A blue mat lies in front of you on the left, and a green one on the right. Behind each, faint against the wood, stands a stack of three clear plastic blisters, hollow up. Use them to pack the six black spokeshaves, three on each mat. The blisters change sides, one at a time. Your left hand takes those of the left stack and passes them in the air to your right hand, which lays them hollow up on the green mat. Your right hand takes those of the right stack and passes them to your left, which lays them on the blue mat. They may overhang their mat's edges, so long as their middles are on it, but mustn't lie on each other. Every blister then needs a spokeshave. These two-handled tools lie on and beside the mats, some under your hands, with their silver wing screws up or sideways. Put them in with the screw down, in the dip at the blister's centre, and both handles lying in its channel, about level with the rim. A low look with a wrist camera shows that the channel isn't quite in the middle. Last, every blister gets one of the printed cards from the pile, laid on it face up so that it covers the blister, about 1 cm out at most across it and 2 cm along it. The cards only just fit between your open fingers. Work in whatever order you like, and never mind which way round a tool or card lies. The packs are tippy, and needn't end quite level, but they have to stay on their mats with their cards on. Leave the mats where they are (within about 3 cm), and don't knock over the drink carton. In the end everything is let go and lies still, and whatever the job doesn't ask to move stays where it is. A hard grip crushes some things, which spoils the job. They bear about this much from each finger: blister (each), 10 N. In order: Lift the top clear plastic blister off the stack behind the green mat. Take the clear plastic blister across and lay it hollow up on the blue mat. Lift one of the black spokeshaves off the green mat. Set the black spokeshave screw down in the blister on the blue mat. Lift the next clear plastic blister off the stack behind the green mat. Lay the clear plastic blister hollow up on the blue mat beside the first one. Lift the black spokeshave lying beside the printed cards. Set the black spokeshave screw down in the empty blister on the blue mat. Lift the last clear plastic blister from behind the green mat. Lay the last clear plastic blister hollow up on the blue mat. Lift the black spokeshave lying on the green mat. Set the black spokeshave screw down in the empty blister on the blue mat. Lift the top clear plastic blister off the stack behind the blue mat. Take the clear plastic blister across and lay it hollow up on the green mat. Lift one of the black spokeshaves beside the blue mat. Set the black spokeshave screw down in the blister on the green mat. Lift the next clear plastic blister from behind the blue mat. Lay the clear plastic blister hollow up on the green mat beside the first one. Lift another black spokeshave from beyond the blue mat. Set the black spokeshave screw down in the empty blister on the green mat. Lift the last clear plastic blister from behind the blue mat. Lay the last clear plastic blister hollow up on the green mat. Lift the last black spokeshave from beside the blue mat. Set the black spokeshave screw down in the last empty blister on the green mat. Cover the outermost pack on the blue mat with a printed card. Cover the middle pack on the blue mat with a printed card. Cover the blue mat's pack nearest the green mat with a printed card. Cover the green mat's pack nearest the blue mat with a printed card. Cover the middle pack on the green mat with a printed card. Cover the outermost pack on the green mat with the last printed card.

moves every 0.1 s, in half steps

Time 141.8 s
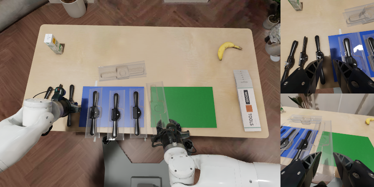C573 R526692280492568573599498513032e600611229 L420695300503593537599502488028e390601211

R491514491500510502500 L476510504498488498500
R494510496502510502500e486524505 L476508506498486498500
R496510496502510502500 L476508506498486498500
R494508496500506502500 L488504503498494500500
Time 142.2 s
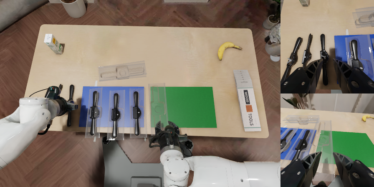C573 R525694279497567574600499506032e597615231 L416696301501593536600501496028e390602211

R496506498500504502500 L490504503498494500500
R498504500500506502500 L490504503498492498500
R498506498 L488504503500494500500
R496506498502506500500 L490504503500494500500
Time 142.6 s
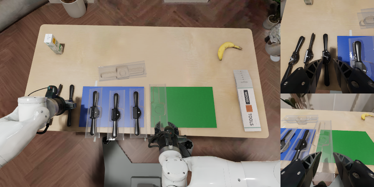C573 R525695278499567574600500502032e596616231 L413697301499594535600501501028e390602212

R496508498502508502500e481502513 L490504503498494498500
R494506496e485496511 L490504503498494498500
L492504503
R498498504 L496504500
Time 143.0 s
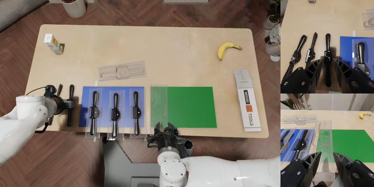C573 R525696278500567574600501499032e594616233 L411697302499594534600500504028e390602213

L500502500
hold
hold
hold
R500504500 L502502504500498500515
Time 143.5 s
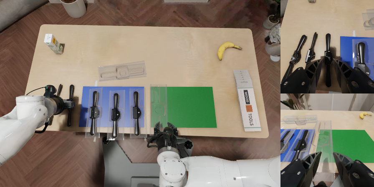C573 R524696278500567574600501499032e594616233 L411697302499594534600500504031e391602213

R500510498 L501506508500498500515
R500520496 L501512518500500500508
R499530492500498500500 L500518524
R501534492 L498524532
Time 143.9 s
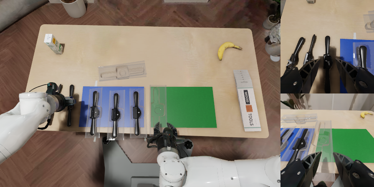C573 R524699278500566575600501500032e593618233 L412700306499594534600500504042e393603217

R501534492 L496530536
R502520494 L497518522
R500514494 L495520516
R500512498 L497524518
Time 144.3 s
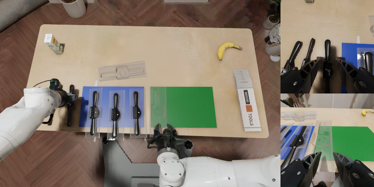C573 R525703277500566575600501500032e592620233 L411704311499594534600500505042e396605223

R500512498e490498507 L499520514
R500510498e490496507 L497518510
R498506500 L499518508
R500504500 L498518504
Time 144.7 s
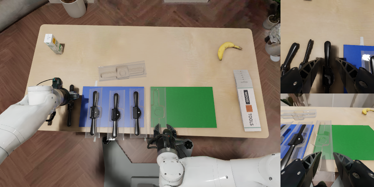C573 R525705277500566575600501500032e591620234 L411708314499594534600500505042e399606226

R500508500 L498514504
R500510498 L498514502
R500508496 L498512502
R500504496 L498510500
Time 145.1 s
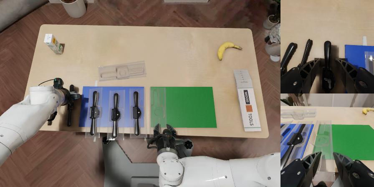C573 R525706277500566575600501500032e591620234 L411710314499594534600500505042e400607227

L500510502
L500510502
Re492494506 L500506500
Re492494506
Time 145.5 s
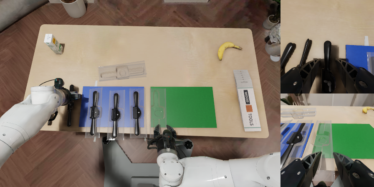C573 R525706277500567575600501500032e590620234 L411712315499594534600500505042e400608228

R498498504
hold
hold
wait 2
R500500500502500500514 L500500500500500500460
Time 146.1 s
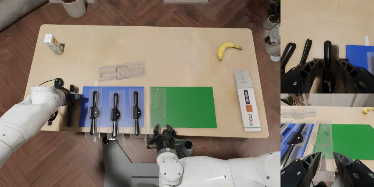C573 R524706277499566575600501500035e590619234 L411712315498594534600500505035e400608228

R502500500502500500510 L500500500500500500460
R502500500500500500505 L500500500500500500473
L500500500500500500477
L500500500500500500477
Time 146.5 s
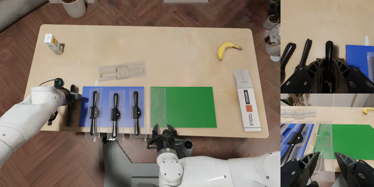C573 R525706277499566575600501500043e590619234 L411712315498594534600500505024e400608228

L500500500500500500477
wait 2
R500492498
R500486494
R497472490 L500488496
R495460488498498504500 L500478494
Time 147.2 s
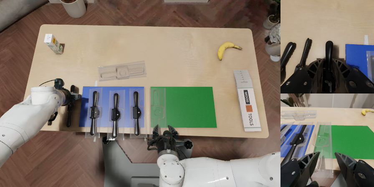C573 R524702275499566575600501500043e592617234 L411711314498594534600500504024e400607227

R490454493497496514500 L505456492500500496490
R488454497495496520500 L515440489502500494490
R486464503496496524500 L534434496503500486490
R484474507494494528500 L550438497503500478490
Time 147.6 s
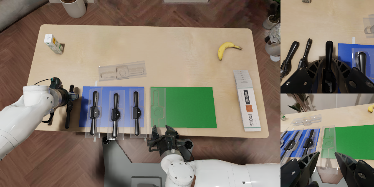C573 R521695275485568572598517505043e599613230 L416701311505594534600494504024e396604222

R492484505495496520500 L538454500503500484490
R494484506497498518500 L542460501503500482490
R484486503493494522500 L556460500500500476490
R488486507493496522500 L558456502502502474490
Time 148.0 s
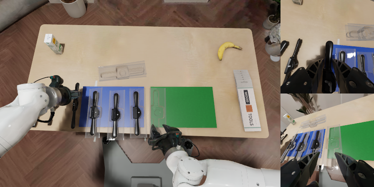C573 R517692275471567568594533507043e605612224 L426693311519592534598479504024e394602219

R491484509495496522500 L558456502502502474490
R488484507494496524500 L560454500500500474490
R492488506493496522500 L560456502502500474490
R492488506493496522500 L558456502502500474490
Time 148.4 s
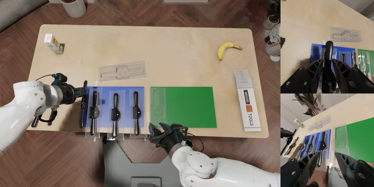C573 R514688276457564564587549510043e610611219 L438685310536587534592461503024e393601218

R490488507493496522500 L558456500502500474490
R490488507493496522500 L558454500502500474490
R490490505493496522500e514514475 L560456500502500472490
R488488507494496524500e512516475 L562456502502500472490
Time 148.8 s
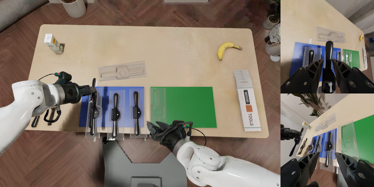C573 R511684277443558559576564511043e613612214 L450677310552578535583444503024e393601217

R490492505493496522500 L554464501500500476490
R488490505492496525500 L558470498500502470490e500516500
R484486507490494531500 L568472498502502464490e502522502
R483482509490492535500 L566484498502500462490
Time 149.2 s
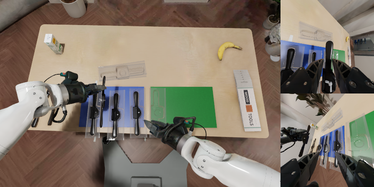C573 R506681278429547552560579511043e614614212 L463671310568564535568427502024e393604217

R485484509490492535500 L560492498500500462490
R483484509490494533500 L556498496500500462490
R480486507490494533500 L556498498500500462490
R476484506490492535500 L556500498500502462490
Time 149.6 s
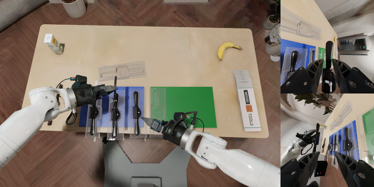C573 R502676280416530545537592508043e613617212 L475670309584542535545411501024e395609220

R478486505490492533500 L552498499500500464490
R486494505495494518500 L530500500501500478490
R486494503495494518500e488526505 L526498500501500478490
R480486503492494527500e484532505 L528494502502500472490
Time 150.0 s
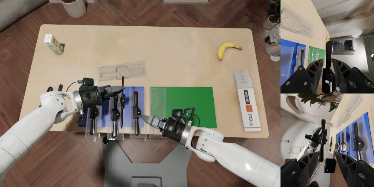C573 R499672281410516540520598505043e611621214 L483670309591524534526403500024e398614223

R484494503491496521500 L524500498499500478490
R486494501493496518500 L512500501499500482490
R486490503495496520500 L508492503501500482490e510528503
R486494503495494518500 L508498501501500484490e510528501
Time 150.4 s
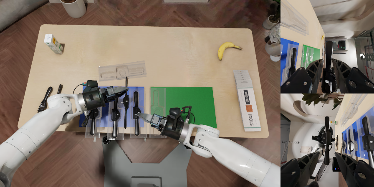C573 R497670281407504536505600502043e608625216 L486670308593512534513401500024e401619225

R486496503495496514500 L508496503501500486490
R492498503497498508500 L508498501499500488490
R496502498 L508494501499500486490
L510496501501500486490
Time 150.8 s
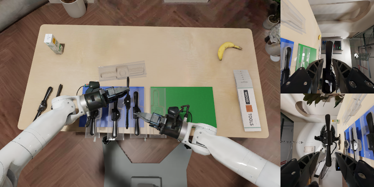C573 R496669282406500535500600500043e606627217 L487670308594504534504400500024e403622226

L510496503501500488490
L506496502
L502496502
L500494502
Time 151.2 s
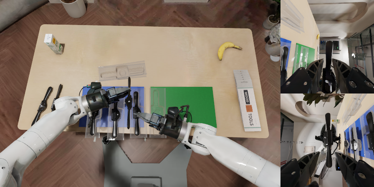C573 R496669282406500535500600500043e606627217 L488670308594500534500400500024e404624227

L500494502
L500494504
L500494504
L500494502
L500496500
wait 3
R496500500502500500500
R490502503
R482504507504502500500
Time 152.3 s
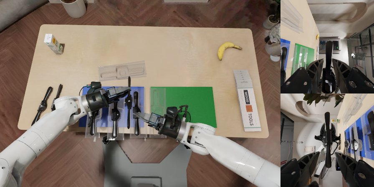C573 R494670282406500535500600501043e605627217 L489670308594500534500400500024e404624227

R479504509506502500500
R476504506
R480502505504502500500
R484502505
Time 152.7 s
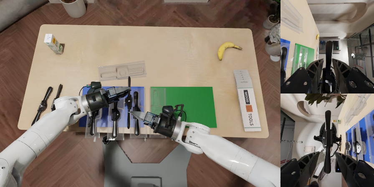C573 R490670283407498536500600504043e603629219 L489670308594500534500400500024e404624227

R488502505
R488502505
R490500505
R490500505
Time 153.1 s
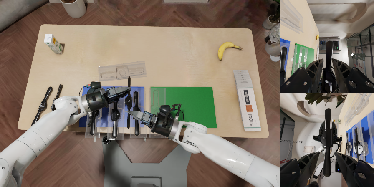C573 R488670284407498536500600504043e601630221 L489670308594500534500400500024e404624227

R492500506
R492500505
R496500504
R498500502
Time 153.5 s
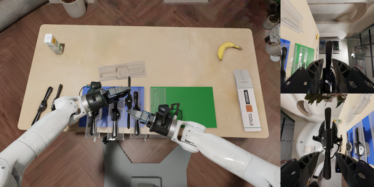C573 R487670285407498536500600504043e600630221 L489670308594500534500400500024e404624227

hold
hold
R500500502500500498460
R500500502500500498460
R500498500500500500472
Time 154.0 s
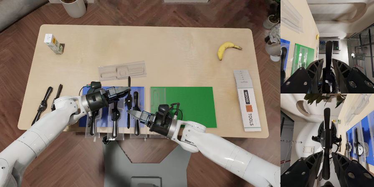C573 R487670285407499536501600504024e600630221 L489669308594500534500400500024e404624227

R500498500500500500477
R500498500500500500477
R500498500500500500477
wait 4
L500502500500500502519
L500502500500500502519
L500502500500500500516
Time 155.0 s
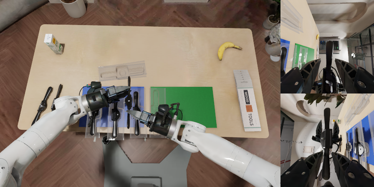C573 R487670285407499536501600504024e601630221 L489669308594500534500400500040e404623227

hold
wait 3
L498500498
L494500496
L482500493
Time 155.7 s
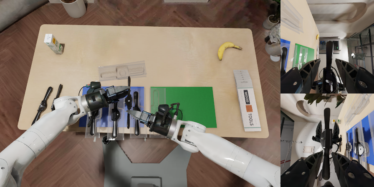C573 R487670285407499536500600504024e601630221 L488669308594500534500400499042e404623226

R502500500 L471500490
R514502499 L465504492502502506500
R524502500 L464506494505506510500
R532508500499500492490 L468504504511510515500
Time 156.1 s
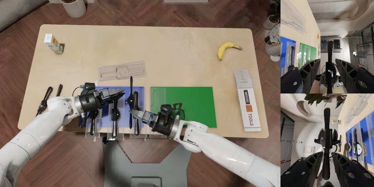C573 R490671285407500536501600504024e602629220 L481671306595504530505400497042e402622225

R536510498499500484490 L477506512513512521500
R534514498500500476490 L485504519516516525500
R530518498500500470490 L489506521518518527500
R528518498500500466490 L489506523520516527500
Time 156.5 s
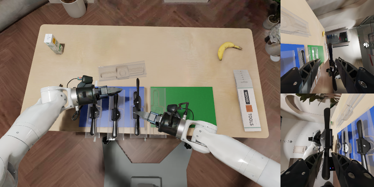C573 R496675284408518536521598503024e607623218 L478673309596520519523404484042e405619230

R526518498500500464490 L489506521518518527500
R524516498500500464490 L487506521518518527500
R524516498500500464490e513482491 L488506525518516527500
R524516498502500464490e510486493 L489506523518516527500
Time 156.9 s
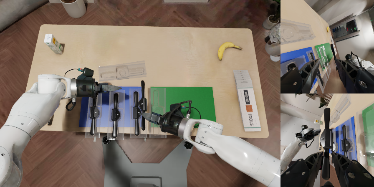C573 R502680284417543536547588502024e610618217 L476676312592537510538413468042e410616235

R522516497500500466490 L491504521518518527500
R522518497500500464490 L489506521520518527500
R522518499500500464490 L489506523520518527500
R520518499500500464490 L489506521518518527500
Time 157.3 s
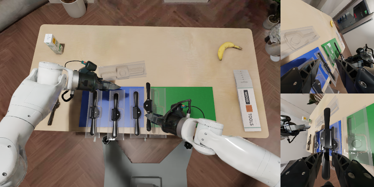C573 R508686284432564536569572500024e610614218 L474679315584554504549428451042e415612240

R518518497500500464490 L489506521518518527500
R518516495500500464490 L489506521518518527500
R518518495500498464490 L489506521518518527500
R514516497500498464490e478498525 L489506521518518527500
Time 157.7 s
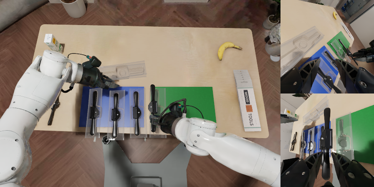C573 R513690283453581536586551499024e606611223 L471681319572570501554445436042e421608244

R512514497500498464490e472502530 L489508519518518529500
R504510496500498466490 L489508519518518529500
R504508496500498464490 L491506519518520527500
R502504498500500464490 L491506519518520527500
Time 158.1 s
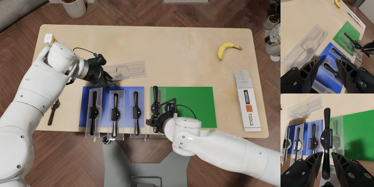C573 R516693283476591535597526498024e599610230 L469684323556583502554466423042e425604247

R500504500500500464490 L491508519518518527500
R500506500500498464490 L491508517518518527500
R502506500500498462490 L493508516516520527500
R500502500499498478490 L493506516516520527500
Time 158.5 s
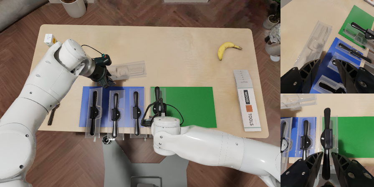C573 R518694282499594534600501498024e589609238 L466686326538592507547487413042e428601248

R494498500 L493506516518518527500e504490502
L497502508511510515500e498496498
L502500506509510513500
L493504510514516523500
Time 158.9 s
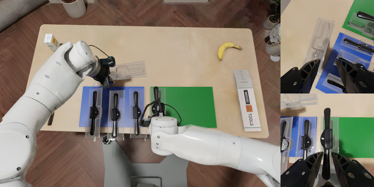C573 R517694282500594534600500499024e587608238 L465687329524596513539502408042e429599248

L497502508518520527500
L498502506518520527500
L496502506516520527500
L496502506516518527500
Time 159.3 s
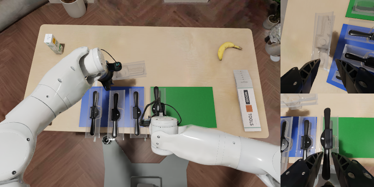C573 R517694282500594534600500499024e587608238 L463688331507597523523521405042e430595249

L500500502509510515500
Re496490502 L502500498502504504500
Re496490502
hold
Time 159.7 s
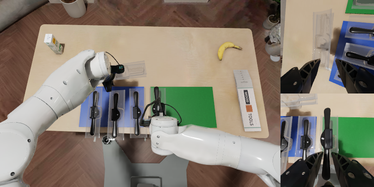C573 R518694282501594534600500499024e587607239 L464688331504597525519524405042e430594249

hold
hold
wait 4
R500506500502502498490 L500504502500500500486
R502510500 L498508502500502500486
